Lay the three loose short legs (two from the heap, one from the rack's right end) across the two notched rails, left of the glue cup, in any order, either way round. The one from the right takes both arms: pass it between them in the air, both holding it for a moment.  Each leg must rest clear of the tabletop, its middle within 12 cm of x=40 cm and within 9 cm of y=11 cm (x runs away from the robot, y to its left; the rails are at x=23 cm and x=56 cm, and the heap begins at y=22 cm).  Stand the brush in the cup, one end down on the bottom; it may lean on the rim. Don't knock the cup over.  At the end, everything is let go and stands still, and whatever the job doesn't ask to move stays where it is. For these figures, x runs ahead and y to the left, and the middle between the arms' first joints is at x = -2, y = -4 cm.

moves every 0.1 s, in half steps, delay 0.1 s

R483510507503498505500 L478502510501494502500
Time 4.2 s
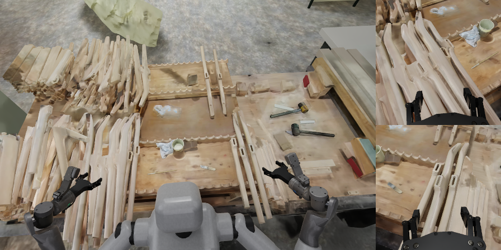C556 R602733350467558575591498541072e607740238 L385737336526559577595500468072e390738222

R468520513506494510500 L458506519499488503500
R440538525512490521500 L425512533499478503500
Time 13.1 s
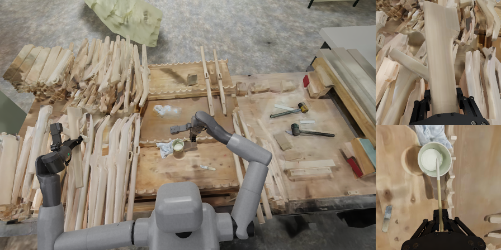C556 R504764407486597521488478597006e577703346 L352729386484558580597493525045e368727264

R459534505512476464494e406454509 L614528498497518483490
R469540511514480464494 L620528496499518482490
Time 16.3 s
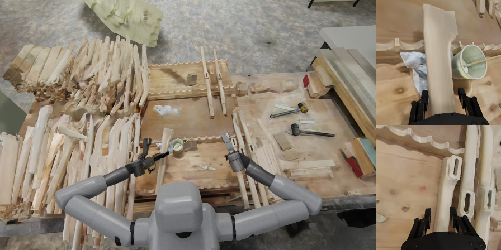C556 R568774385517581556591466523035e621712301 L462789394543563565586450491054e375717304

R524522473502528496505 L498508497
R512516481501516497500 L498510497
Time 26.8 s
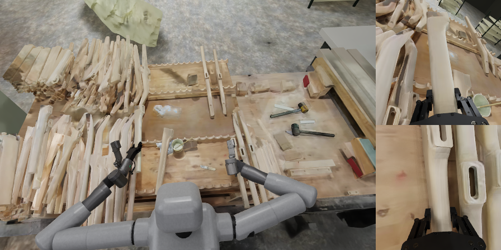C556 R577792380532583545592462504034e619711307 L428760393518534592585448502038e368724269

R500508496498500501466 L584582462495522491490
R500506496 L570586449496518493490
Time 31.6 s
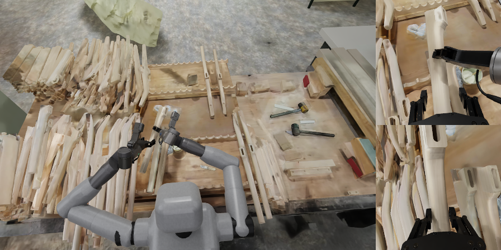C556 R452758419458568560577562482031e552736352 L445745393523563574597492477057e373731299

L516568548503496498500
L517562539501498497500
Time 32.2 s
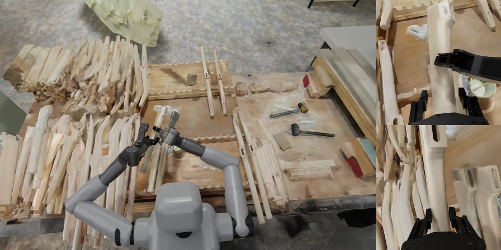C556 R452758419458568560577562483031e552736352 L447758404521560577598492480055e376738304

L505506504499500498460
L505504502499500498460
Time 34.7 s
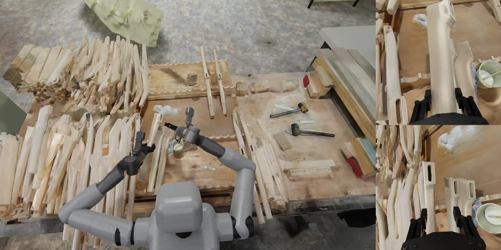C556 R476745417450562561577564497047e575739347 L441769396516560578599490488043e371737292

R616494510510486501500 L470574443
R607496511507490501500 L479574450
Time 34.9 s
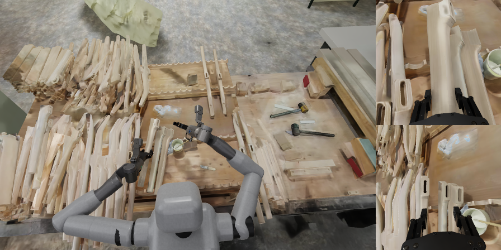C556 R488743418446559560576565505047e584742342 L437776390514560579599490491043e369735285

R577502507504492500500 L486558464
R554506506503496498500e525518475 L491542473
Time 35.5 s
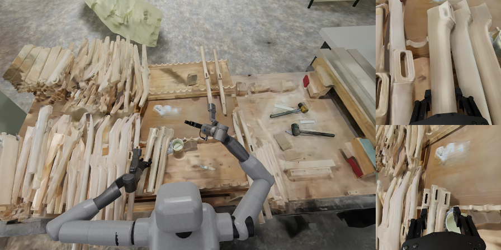C556 R502741420442556560575565512047e594744335 L435789382514561578599489491044e368732278

R502510499 L496502498
R502512499 L501502497498500501493e501510497
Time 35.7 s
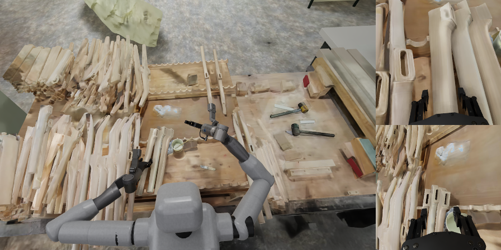C556 R502741420442555560575565512047e594744335 L434789382514560579599489491054e368732277

R503512498 L502502496498500501491e502510499
R504512500 L503502498500500500494
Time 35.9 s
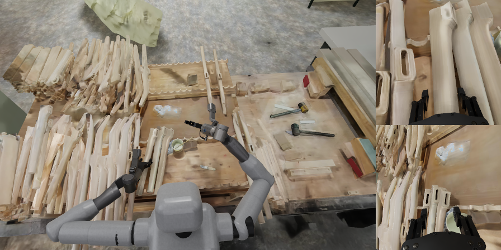C556 R502741420442555560575565513047e594744335 L434789382513561578599489491051e368732277

R503510501
R504510500
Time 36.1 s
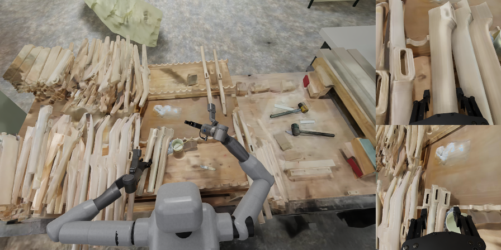C556 R501741420442556560575565513047e594744335 L434789382513561578599489491048e368733277

R504510500
R504510500
R504510500
R504510500
R503510501
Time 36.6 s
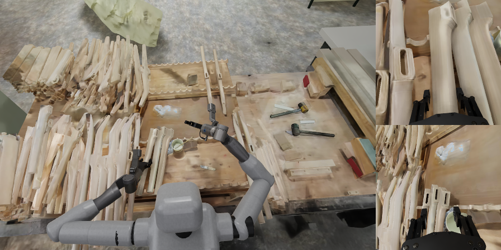C556 R502741419442556560575564512047e594744335 L434789382513561578599489491048e368733277

R501508502
R501504502
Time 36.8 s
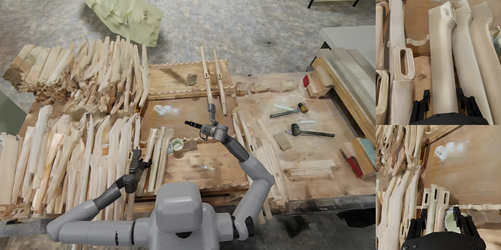C556 R502742419443556560576564512047e594744335 L434789382513561578599489491048e368733277

hold
hold
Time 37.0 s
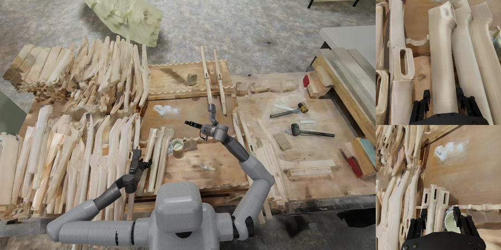C556 R502742420443556560576564512047e594744335 L435789382513561578599489491048e368733277

L500478509
L502458520
L502426540
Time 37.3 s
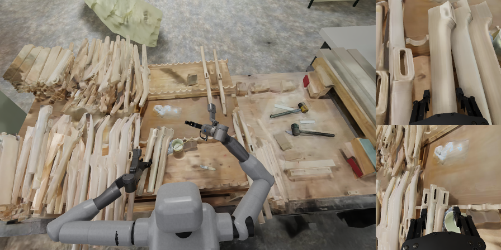C556 R502742420443556560576564512047e594744335 L435787383513562578599489491048e368733278

L503410554500500500500
L504398569500498500500
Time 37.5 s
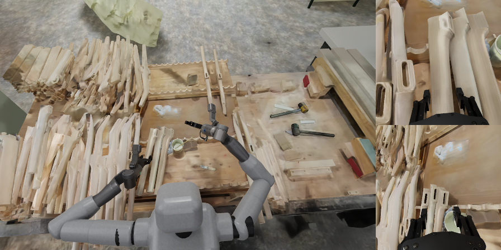C556 R502742420443556560576564512047e594744335 L435781386513563577599489491048e369735281

L507394577500498500500
L507418561e525534573
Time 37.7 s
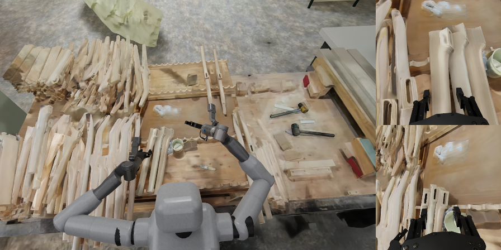C556 R502742420443557559576564512047e594744335 L436772392513564576599490492048e370738288

L502440545502500499500e521522553
L502474520
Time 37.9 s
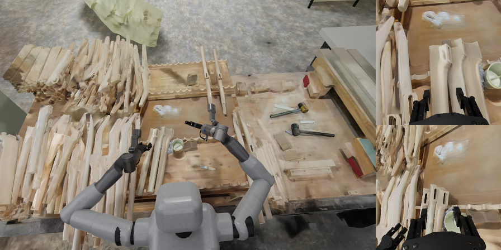C556 R502742420443557559576564512047e594744335 L436764398513564576599490492048e373740295

L500486509
hold
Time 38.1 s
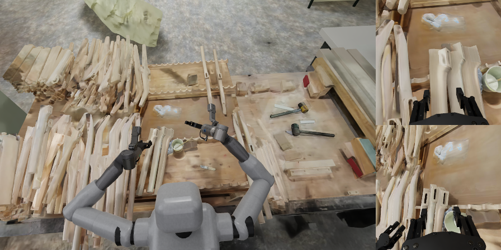C556 R502742420443557559576564512047e594744335 L436762400513564576599490492048e374741297

hold
hold
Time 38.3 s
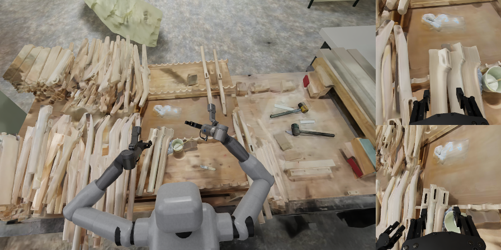C556 R502742420443557559576564512047e594744335 L436762400513564576599490492048e374741297

hold
hold
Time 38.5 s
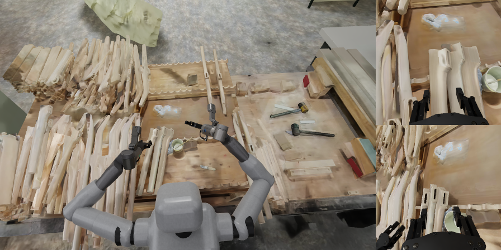C556 R502742420443557559576564512047e594744335 L437762400513564576599490492048e374741297

hold
hold
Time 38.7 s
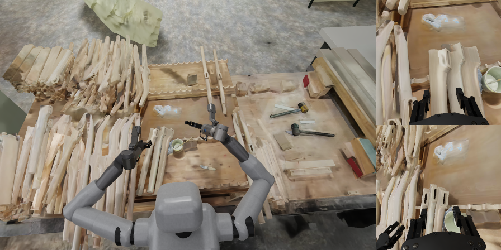C556 R502742420443557559576564512047e594744335 L437762400513564576599490492048e374741297

hold
hold
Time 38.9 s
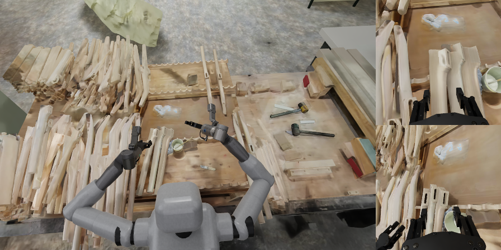C556 R502742420443557559576564512047e594744335 L436762400513564576599490492048e374741297

hold
hold
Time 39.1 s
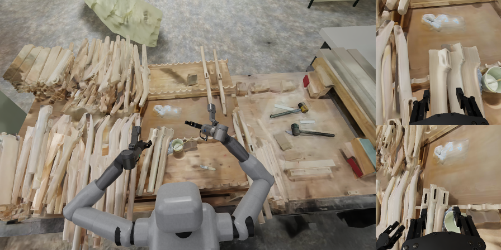C556 R502742420443557559576564512047e594744335 L436762400513564576599490492048e374741297

hold
hold
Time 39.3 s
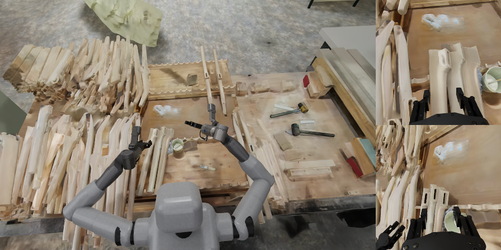C556 R502742420443557559576564512047e594744335 L436762400513564576599490492048e374741297

done
